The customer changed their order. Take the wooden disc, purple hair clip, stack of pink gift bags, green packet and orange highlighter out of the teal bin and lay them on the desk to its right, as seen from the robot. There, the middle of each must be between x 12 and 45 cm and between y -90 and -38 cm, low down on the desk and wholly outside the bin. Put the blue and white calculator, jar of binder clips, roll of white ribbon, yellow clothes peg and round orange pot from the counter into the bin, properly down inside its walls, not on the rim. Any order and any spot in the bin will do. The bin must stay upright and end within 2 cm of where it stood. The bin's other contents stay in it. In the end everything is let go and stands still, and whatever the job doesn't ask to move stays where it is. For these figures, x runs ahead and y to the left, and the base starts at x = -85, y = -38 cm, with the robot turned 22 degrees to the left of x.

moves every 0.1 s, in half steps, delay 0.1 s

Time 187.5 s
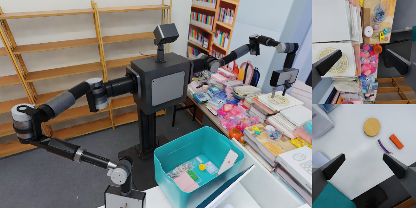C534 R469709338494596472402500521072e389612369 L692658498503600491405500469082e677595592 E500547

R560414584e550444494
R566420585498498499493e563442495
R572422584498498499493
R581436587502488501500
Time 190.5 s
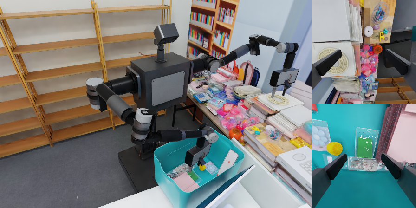C534 R555731420495600498421495439065e483630383 L692658498503600491405500468082e677595592 E500547

R501534498500508500500
R498534499
R497536501
R497536501
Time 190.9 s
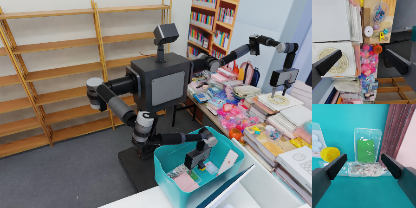C534 R555738419496600498418495442065e483634384 L692658498503600491405500468082e677595592 E500547

R497534501e498536503
R497534501e496538502
R498526503
R497516501
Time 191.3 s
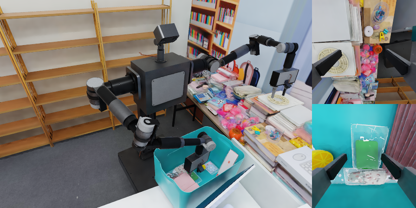C534 R555745419496600497419495442065e483640384 L692658498503600491405500468082e677595592 E500547

R500512500
R500510500
R500506500500500500460
R500502500500500500460e497512501
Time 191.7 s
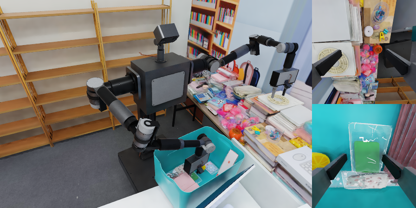C534 R555748419496600498418495442056e483642385 L692658498503600491405500468082e677595592 E500547

R500500500500500500460e497510501
R499500502500502500460
R500500500500500500460
hold
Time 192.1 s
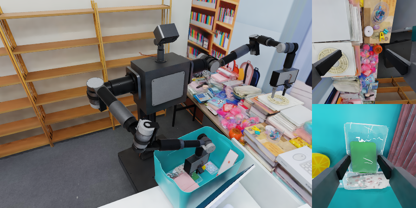C534 R555748419496600498418495443046e483643385 L692658498503600491405500468082e677595592 E500547

hold
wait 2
R500484500
R500466500
R501446498
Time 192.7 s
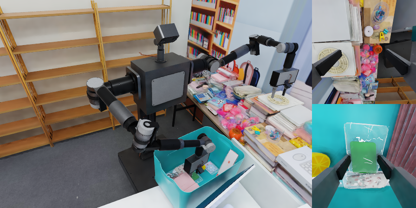C534 R555746419496600497419495442046e483641384 L692658498503600491405500468082e677595592 E500547

R503434499
R506408501
R506386501
R506372497
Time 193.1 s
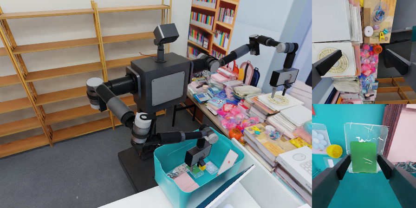C534 R555729420495600498419495442046e482631383 L692658498503600491405500468082e677595592 E500547

R503368495
R499368495
R497368494
R474378473
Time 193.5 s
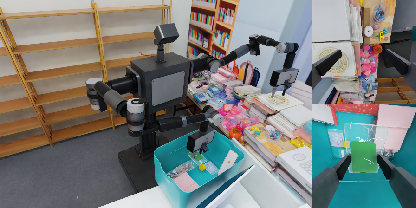C534 R555701419495600498418495442046e479616381 L692658498503600491405500468082e677595592 E500547

R451388457
R427420439
R410448424
R398474417
